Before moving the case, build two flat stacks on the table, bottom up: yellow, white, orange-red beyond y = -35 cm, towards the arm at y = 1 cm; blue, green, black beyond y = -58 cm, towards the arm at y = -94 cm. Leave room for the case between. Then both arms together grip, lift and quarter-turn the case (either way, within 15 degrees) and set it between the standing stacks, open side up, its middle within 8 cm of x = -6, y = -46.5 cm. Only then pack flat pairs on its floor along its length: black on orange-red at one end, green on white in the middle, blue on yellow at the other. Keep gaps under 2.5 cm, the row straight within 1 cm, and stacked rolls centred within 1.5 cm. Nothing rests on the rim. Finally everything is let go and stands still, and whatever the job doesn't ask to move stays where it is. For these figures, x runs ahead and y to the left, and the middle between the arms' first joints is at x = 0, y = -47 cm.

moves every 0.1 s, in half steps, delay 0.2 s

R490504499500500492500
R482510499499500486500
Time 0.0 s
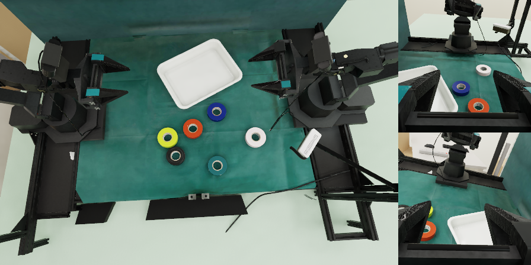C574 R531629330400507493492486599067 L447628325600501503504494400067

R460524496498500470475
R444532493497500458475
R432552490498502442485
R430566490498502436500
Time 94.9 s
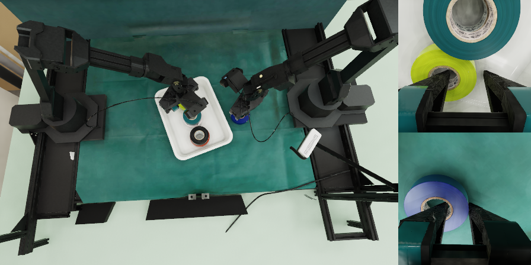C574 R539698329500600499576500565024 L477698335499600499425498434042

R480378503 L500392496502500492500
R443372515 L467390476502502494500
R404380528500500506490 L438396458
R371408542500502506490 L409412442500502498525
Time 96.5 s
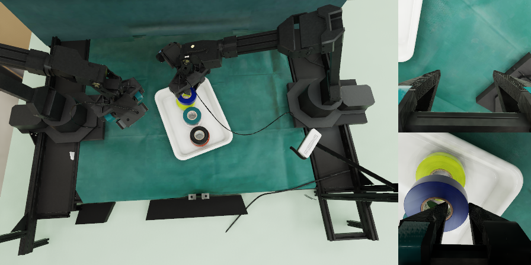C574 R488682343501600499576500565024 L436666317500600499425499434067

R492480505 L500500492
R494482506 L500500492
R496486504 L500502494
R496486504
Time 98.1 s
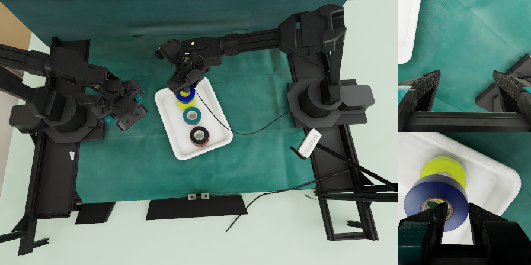C574 R486680344499600499576502565024 L436666316500600499424499435067

R500554504500500494490
R504552504500500494490
R504548502
R510548503498500492490
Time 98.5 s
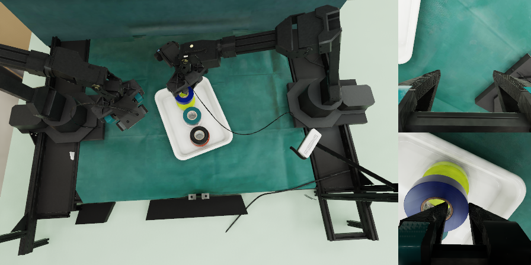C574 R485683344497600499576502565024 L436666316500600499424499435067

R512546503498500492490
R514546501498500492490
R514546501500500492490
R514546499500500492490
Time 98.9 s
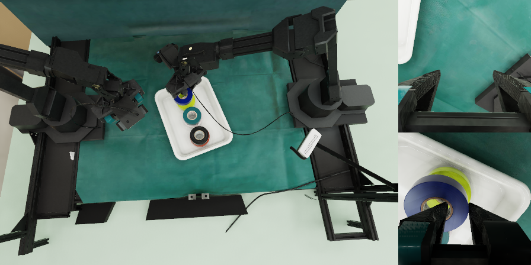C574 R484686344497600499576503565024 L436666316500600499424499435067

R514542499498500492490
R514536499498500492490
R514532499498500492490
R516530499498500492490
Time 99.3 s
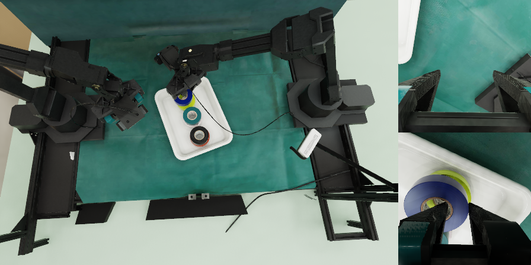C574 R484688345497600500576503565024 L436666316500600499424499435067

R516530499498500492490
R514530499500500492490
R510522499500500494490
R506514498
R504506500
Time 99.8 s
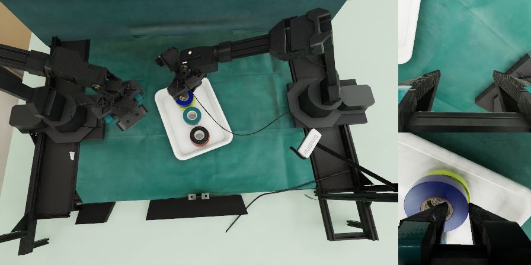C574 R485691344499600499576501565024 L436666316500600499424499435067

hold
hold
hold
hold
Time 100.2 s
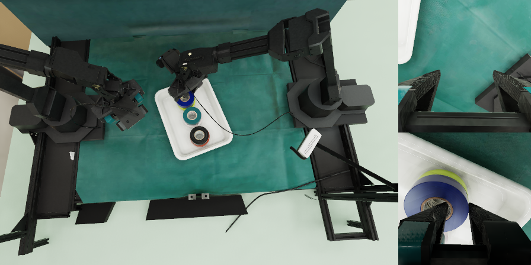C574 R485692345500600499576500566024 L436666316500600499424499435067

R500498498500500500519
R500498498500500500519
R500500498500500500516
hold
R494466502500500504500
R488436501500500506500
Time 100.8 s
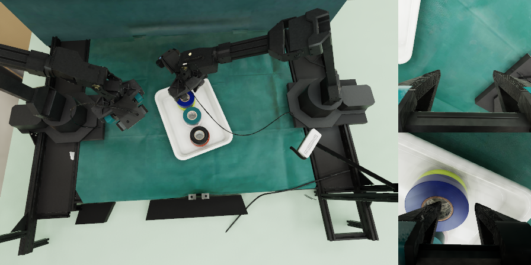C574 R486692345500600499576500566042 L436666316500600499424499435067

R508404495500500506500
R527376484500500508500
R572388468500500506500
R609414451
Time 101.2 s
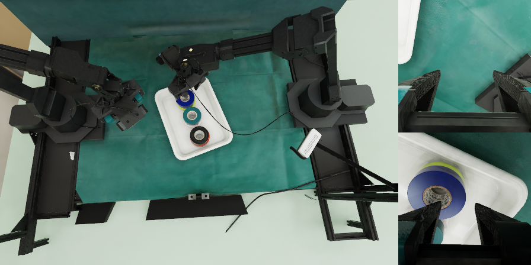C574 R487685344501600499576500565042 L436666316500600499424499435067

R630436440500500500526
R636446438500500500526
R642456441500498500515
R644460443
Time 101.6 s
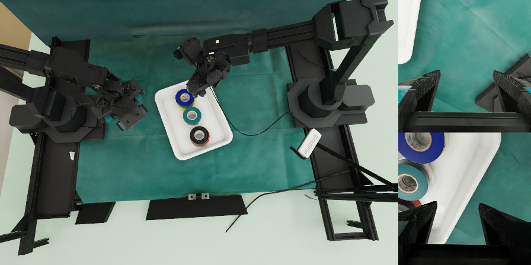C574 R503672338500600499576500565052 L436666316500600499424499435067

R644470443
R640478442
R607498456
R576516471
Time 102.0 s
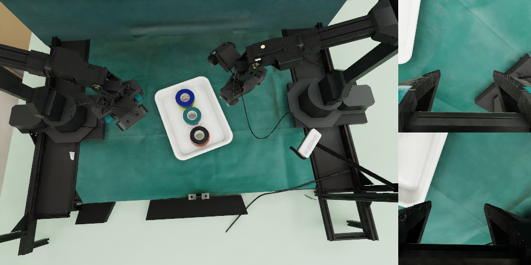C574 R531664327500600499576501565067 L436666316500600499424499435067

R537518484
R514512493
R504506496
R502504498
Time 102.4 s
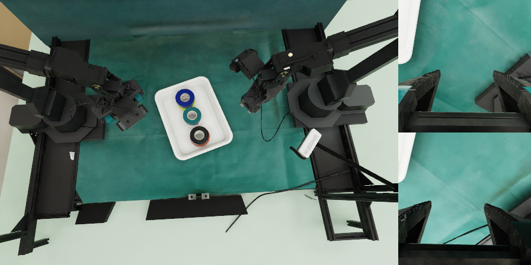C574 R543664322499600499576501565067 L436666316500600499424499435067

R500504498
R500504498
R500504498
R500504498
R500504498
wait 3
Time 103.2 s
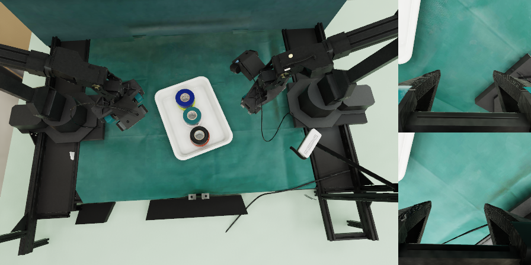C574 R543665322500600499576501566067 L436666316500600499424499435067

hold
hold
hold
hold
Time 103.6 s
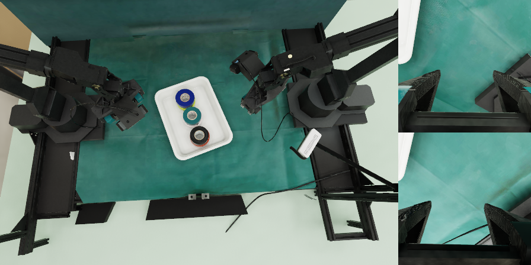C574 R543665322500600499576501566067 L436666316500600499424499435067

hold
hold
hold
hold
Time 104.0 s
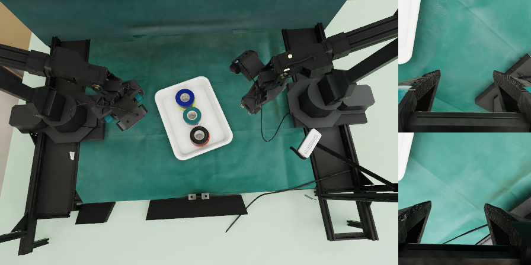C574 R543665322500600499576501565067 L436666316500600499424499435067

hold
hold
hold
hold
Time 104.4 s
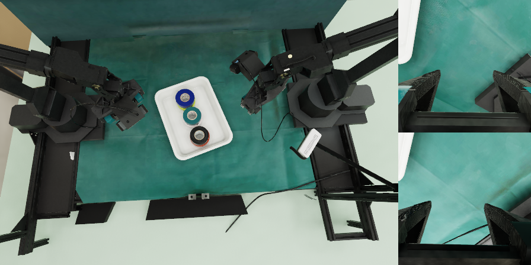C574 R543665322500600499576501565067 L436666316500600499424499435067

done
